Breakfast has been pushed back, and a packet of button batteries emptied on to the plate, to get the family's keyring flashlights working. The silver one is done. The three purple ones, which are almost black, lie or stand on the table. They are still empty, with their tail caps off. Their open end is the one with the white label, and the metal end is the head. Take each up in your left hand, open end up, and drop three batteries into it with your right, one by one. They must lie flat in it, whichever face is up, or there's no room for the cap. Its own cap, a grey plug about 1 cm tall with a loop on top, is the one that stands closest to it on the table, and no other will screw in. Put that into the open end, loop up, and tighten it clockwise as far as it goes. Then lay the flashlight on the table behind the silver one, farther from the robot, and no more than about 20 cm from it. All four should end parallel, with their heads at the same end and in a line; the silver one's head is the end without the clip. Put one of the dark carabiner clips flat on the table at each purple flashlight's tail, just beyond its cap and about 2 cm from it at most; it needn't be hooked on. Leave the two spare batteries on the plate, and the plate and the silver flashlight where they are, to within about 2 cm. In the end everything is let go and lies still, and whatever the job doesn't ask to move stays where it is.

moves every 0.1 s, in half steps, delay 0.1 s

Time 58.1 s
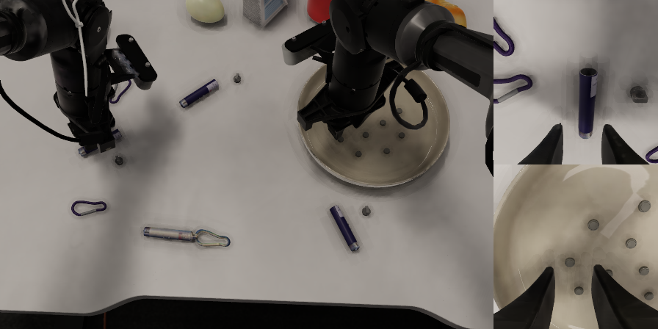C566 R531673345501600497586500551025 L443675343481597488552499415025

R541508550 L499544490
R556512565 L500540494
R547512552 L502526498
R543512546 L502522498
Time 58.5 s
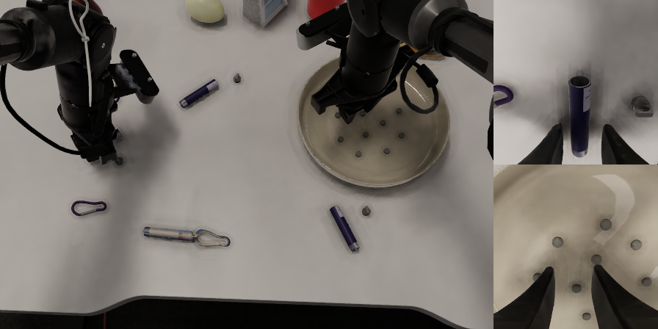C566 R537674354501600499586500551025 L443680342481597487550498414025

R538510542 L500524496
R528508533 L500526494
R525506527 L500524494
R523506523500498500500 L500524494
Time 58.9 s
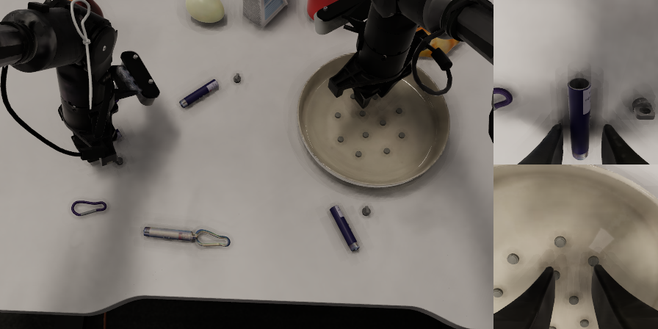C566 R542675359501600499586500552025 L443680342480597487550499413025

R517506517 L500524494
R513506509 L500524496
R506514506 L500524496
R504522504 L500524494
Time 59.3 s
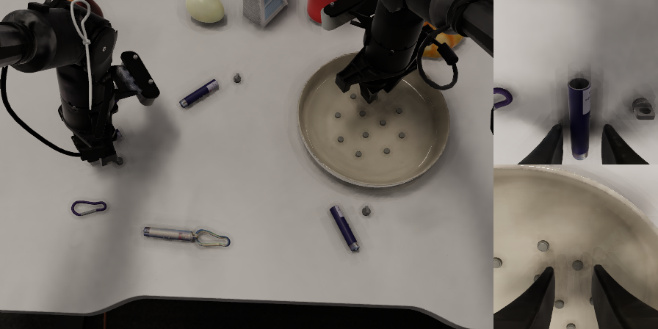C566 R543676361501600499585500552025 L443680342480597487550499413025

R504526502 L500524494
R506526500 L500524496
R506528500 L500524496
R506526500 L500522496
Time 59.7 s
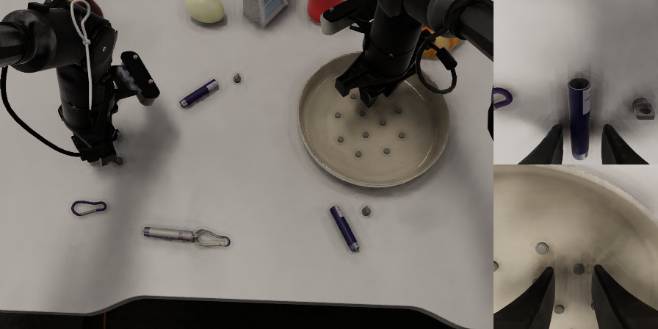C566 R543678360501600498585500552025 L443680342480597487550499413025

R506526500 L500524494
R506526498 L500524494
R506522500 L500524494
R506520500 L500524496
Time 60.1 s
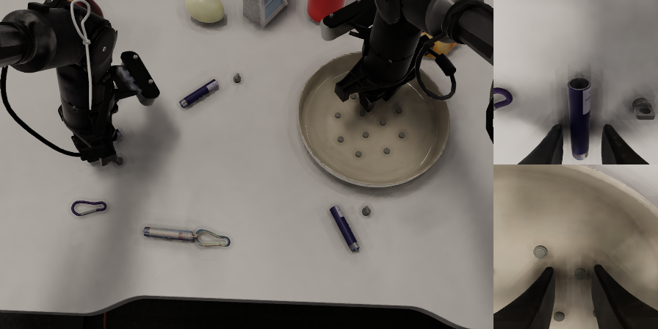C566 R543680360501600498585500552025 L443680342480597487550499413025

R506518500 L500524496
R506518500 L500524496
R506518500 L500524494
R506520500 L500524494
R506518500 L500524494
R506518500 L500524496
R506518500 L500524496
R506518500 L500524494
R506518500 L500524494
R506518500498500500475 L500524494500498498475
R506518500498500500475 L500524496500498498475
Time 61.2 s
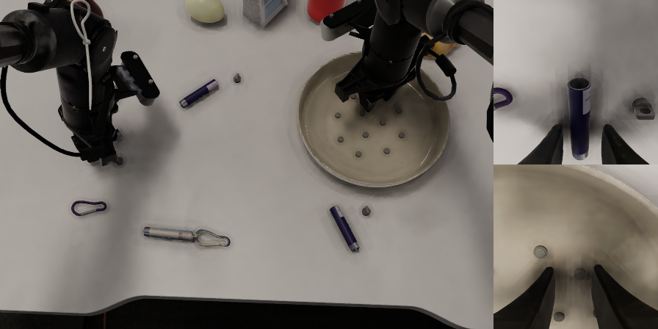C566 R544680360500600499585500552012 L443680342480597489549500413013

R504518498498500500488 L503518490498496498488
R504516498498500498494 L503518490498498498490
R504516498498500498494 L501518490498498498490
R504516498498500498494 L501518490498496498490
R502492494 L501494490
R499468490 L501470490
R490430470498502500494 L508428492502498496490
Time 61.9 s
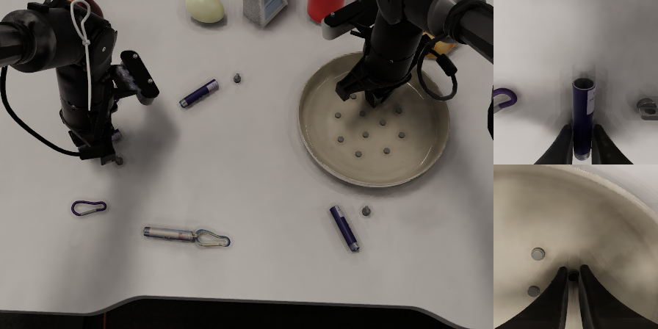C566 R544680360500600499585500552007 L443680342480597488549500413011

R483392453 L514388495506500494490
R477380445502502502494 L528398496515502489490
R471390444 L540424496521502485490
R471406442504502502494 L548450493525502483490
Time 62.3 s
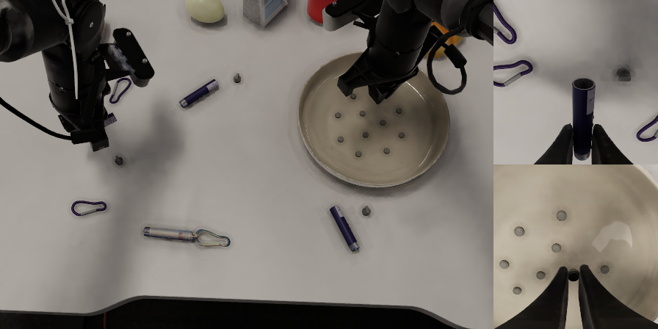C566 R542667355500600500585500552007 L445667342482598493548502412011

R480434457 L538472494519502485490
R482434457504504502494 L540482500521500483490
R479428453506504504494 L542486500523500481490
R477418443506502504494 L550488497527500477490
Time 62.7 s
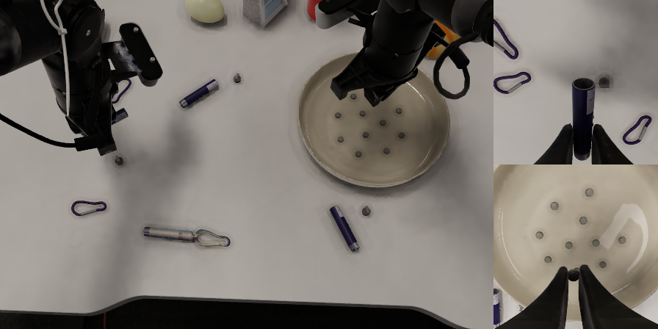C566 R538657347499600502586500552007 L451662340489599503545508411011

R482432457506502504494 L540488500521498481490
R480434455506502504494 L542488500521498479490
R477432449508502506494 L548488499523498477490
R473424439508500506494 L554488499527498473490
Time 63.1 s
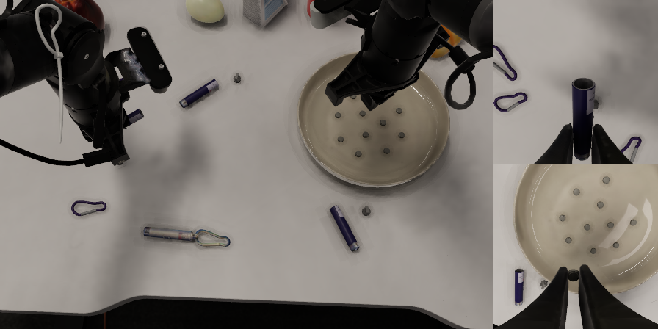C566 R534647340496600507586500552007 L456662339498599514545513412011

R464440434508500506494 L568488498530498466490
R456462430506500504494 L576486496534500462490
R463484440 L586484495534500458490
R472492455 L590480495534500456490
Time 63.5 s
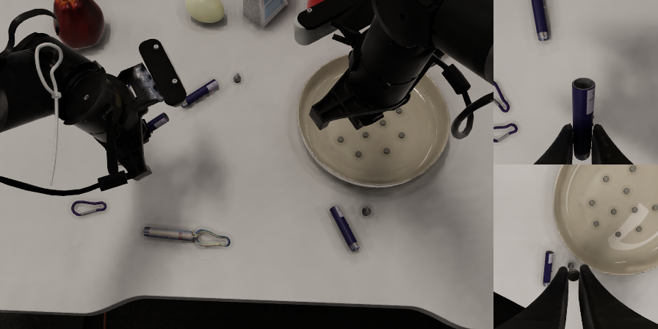C566 R528642329494600508585501553007 L467662337514595528545519413011

R483490481 L592478495533498452490
R492486496 L594476495531498450490
R498482502 L594476495527498448490
R500482504 L594472495527498448490
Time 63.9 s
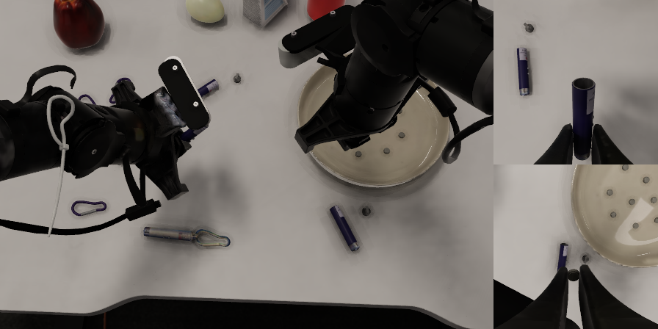C566 R526643326494600508585501552007 L481661334536584541549521415011

R500482502 L594474495523500449490
R500482502 L598480491519502447490
R498486502 L599482487515504447490
R498490502 L597480487515502447490
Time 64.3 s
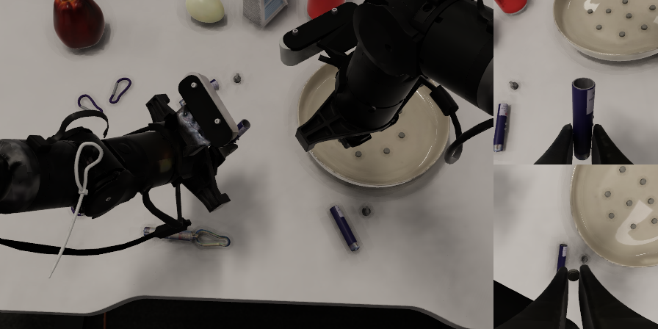C566 R526641326494599510585500552007 L496659333556567549551518416011

R498494502 L566480494510498459490
R500496502 L564480495510498459490
R498496502 L566480494510498459490
L556482493508498464490
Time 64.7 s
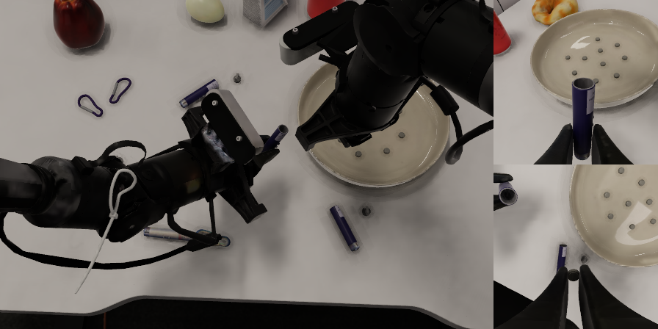C566 R526641326494599510585500552007 L508659330569552551553512416011

L552480495506498466490
L546478499506498466490
L546478501506498468490
L542474504506498470490
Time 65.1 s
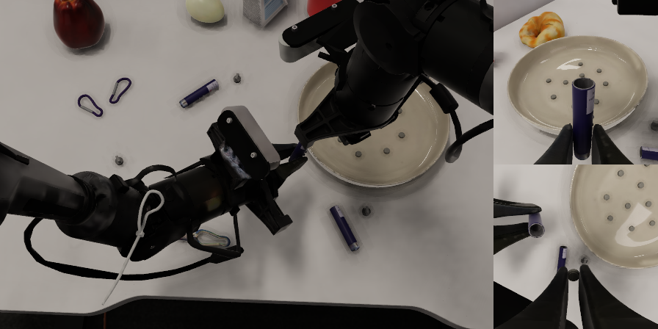C566 R526641327494599510585500552007 L515659329575543551553508416011

L530474504505496478490
L524476505505496480490
L520478507503496480490
L522478507503498480490
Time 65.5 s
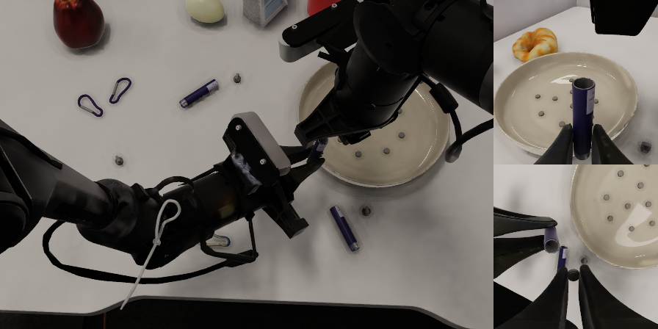C566 R526641327494599511585500552007 L519658328578535551553505416011

L522478505503498480490
L522478503505498480490
L522478503505498480490
L516478505503498484490
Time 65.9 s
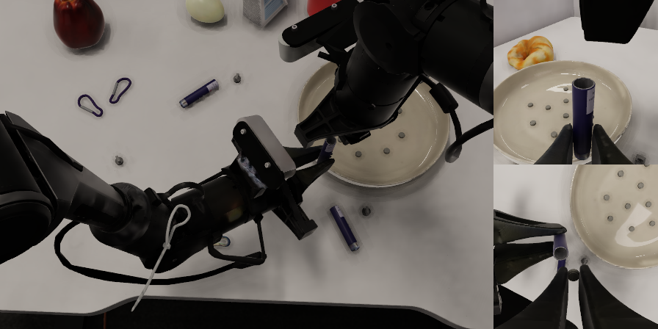C566 R526641327494599511585500552007 L523658327581529551553502415011

L508478508503498488490
L504480508501496490490
L504480508501496490490
L504480508501498490490
L504480508501498490490
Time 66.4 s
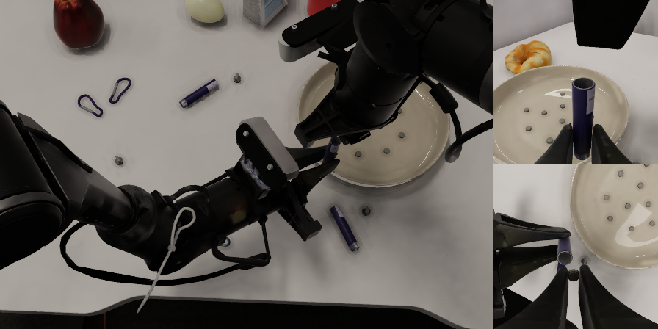C566 R526641327494599511585500552007 L524657328581527551553501415011

L502484506502498492490
L500492504
L500496504
hold
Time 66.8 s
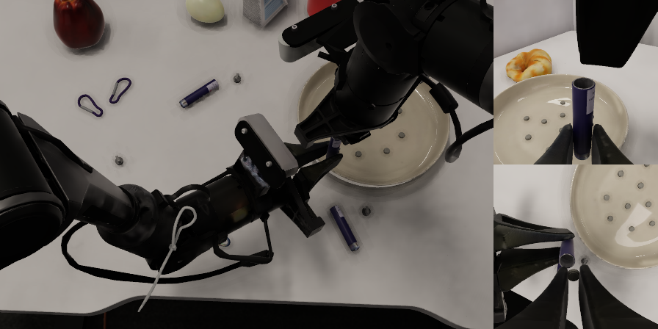C566 R526641327494599511585500552007 L524655328582524552554500416011

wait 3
R498506500
R494510502
R494512502
R492514502
R492516504
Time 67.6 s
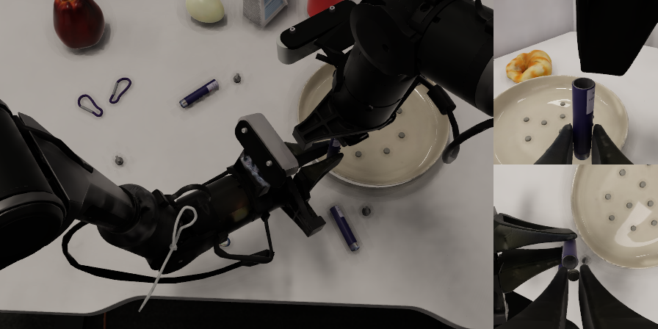C566 R526641326494599510585500552007 L524655328582524552554500416011

R492512504
R494508506
R496506504
R498506504
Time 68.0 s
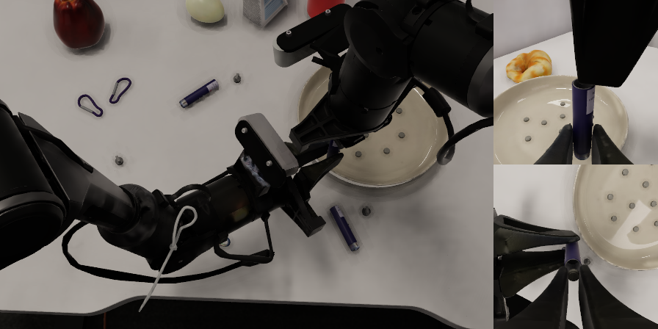C566 R525642326494599509585500552007 L524655328582524552554500416011

R496504504
R496504504
R498504504
R500504502
hold
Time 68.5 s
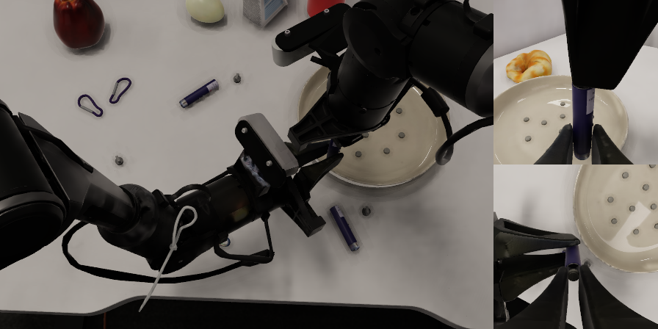C566 R524643327494599510585500552007 L524655328582524552554500416011

hold
hold
hold
R502502498498500500514
R502502498498500500512
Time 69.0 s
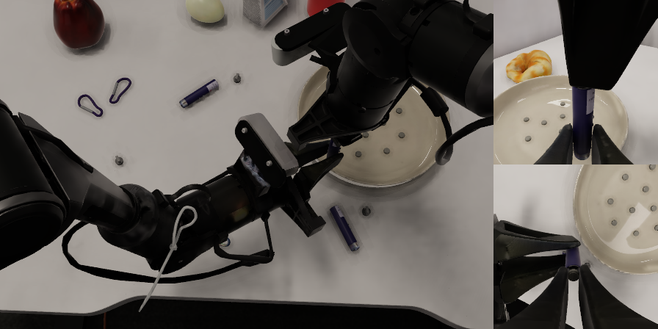C566 R524643327494599511585500552009 L524655328582524552554500416011

R502502498498500500509
hold
hold
hold
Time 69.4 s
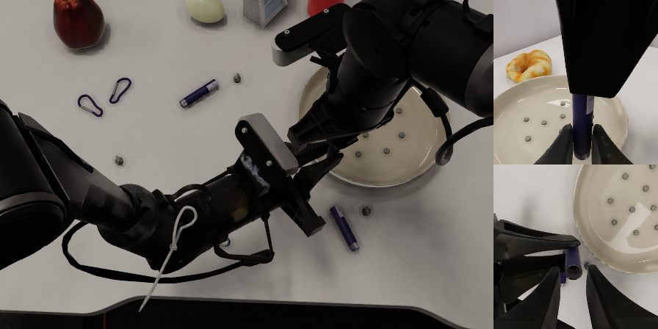C566 R524643327494599510585500552018 L524655328582524552554500416011

R506486506
R515470513
R532482534
R543498554498500498500
R548516564496500498500
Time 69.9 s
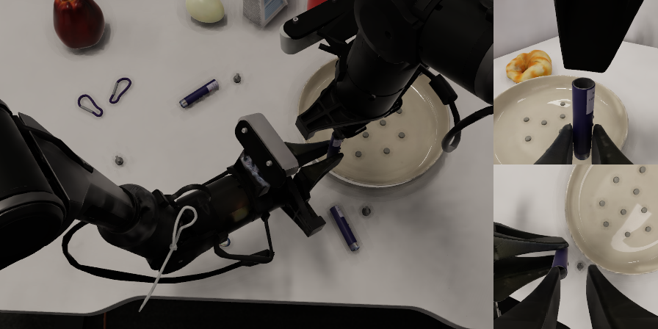C566 R528642332494599510585500552018 L524655328582524552554500416011

R539540554492500496500
R528558543492500494500
R522570533490500495500
R513550525494500496500
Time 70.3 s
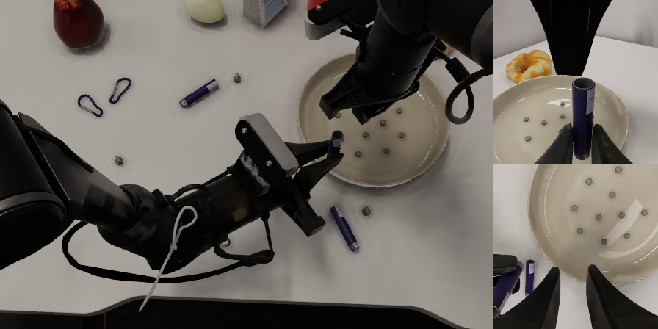C566 R535652338498600503586500552018 L524655328582524552554500416011

R510548530498500498506
R510552532498500498506
R510560534498500498500
R508546528
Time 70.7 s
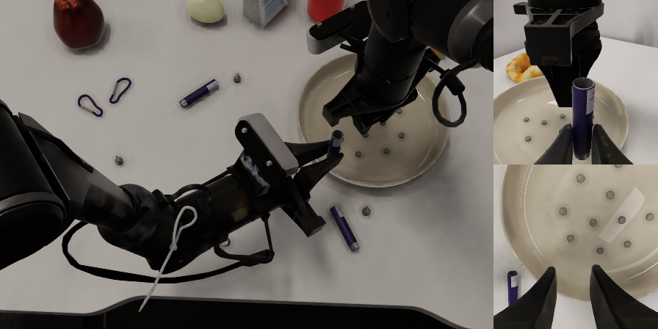C566 R537662340501600498586500552023 L524655328582524552554500416011

R505538526500498500500
R505530524
R505528524
R503522522
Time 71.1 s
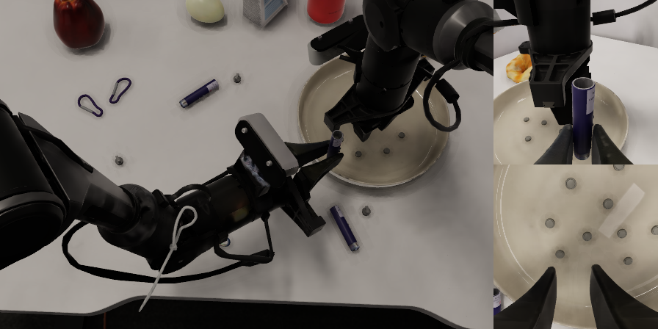C566 R538669342502600496585501552023 L524655328582524552554500416011

R503518520
R501510516
R501510514
R501510512
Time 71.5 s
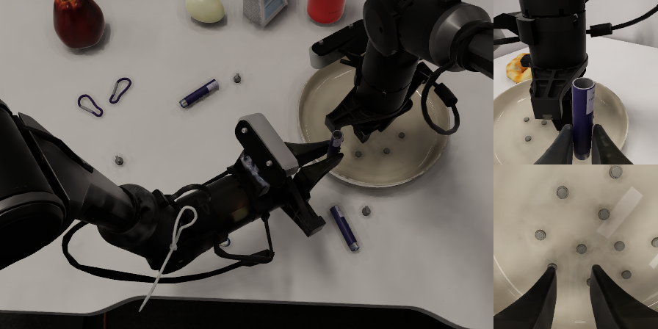C566 R539672344501600497585501552023 L524655328582524552554500416011

R501512512
R503514512
R503508510
R502502508
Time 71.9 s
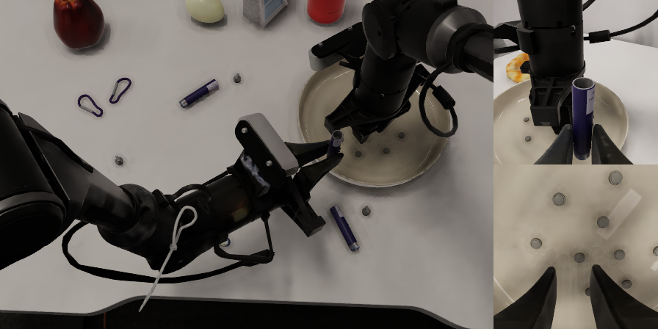C566 R539675344501600497585501552023 L524655328582524552554500416011

R500498506
R500498506
R500498506
R500498506
R500498504
R500498504
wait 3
R500504504
R502510506
R502524506
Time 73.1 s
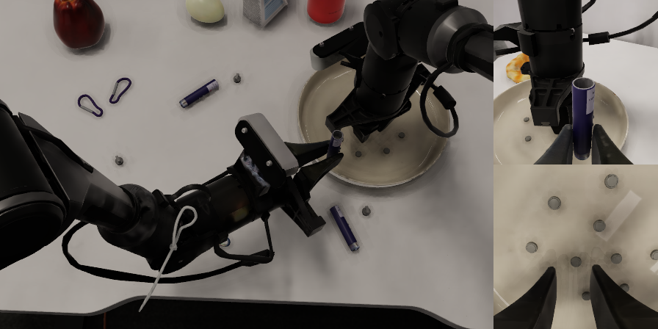C566 R539676345501600498585501552023 L524655328582524552554500416011

R502534504
R502534500
R502530496
R502520494
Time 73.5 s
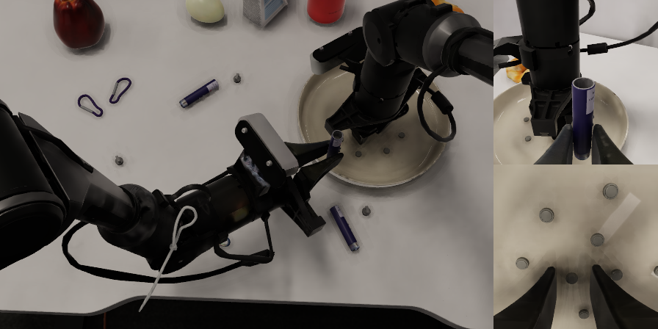C566 R539680346500600499585500552023 L524655328582524552554500416011

R502514494
R502514494496502498477
R502514494496500498477
R502512492496500498489
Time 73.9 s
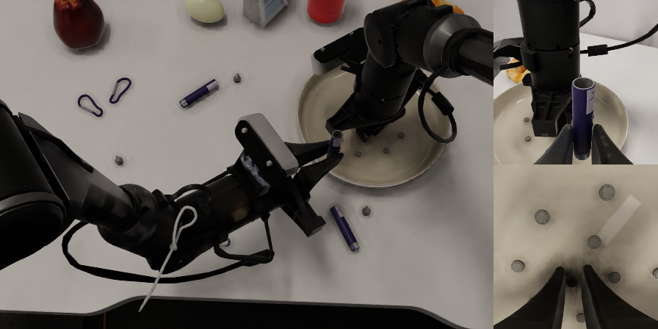C566 R540680347500600499586500552007 L524655328582524552554500416011

R499512490496500498494
R499512490496500498494
R502512492496500498494
R499492490
R499472488
R495434480498500500494
R491398474
R484370467506500504494
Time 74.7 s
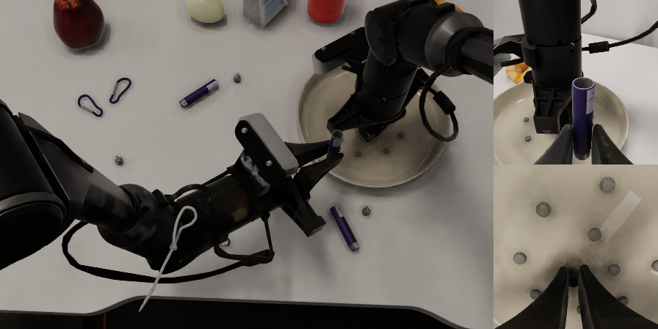C566 R540675345501600498585500552007 L524655328582524552554500416011

R482362459508502504494
R479362453510502505494
R479366449510502507494
R477378443510502507494
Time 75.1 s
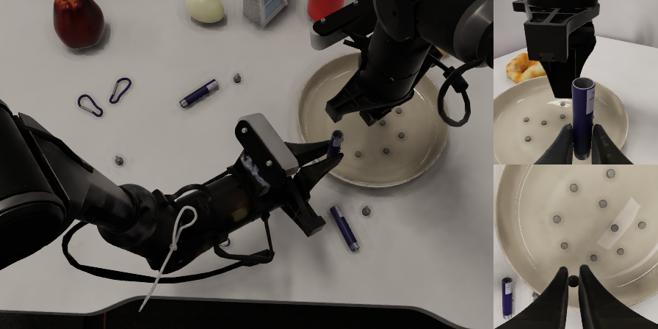C566 R536654340498600505585500553007 L524655328582524552554500416011

R473386439513502509494
R473426445508502506494
R475460453
R482484463
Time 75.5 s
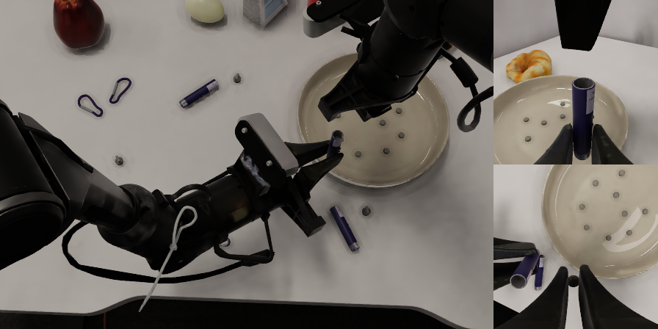C566 R531641333493599510585500552007 L524655328582524552554500416011

R486490471
R491486476
R495486484
R495486486
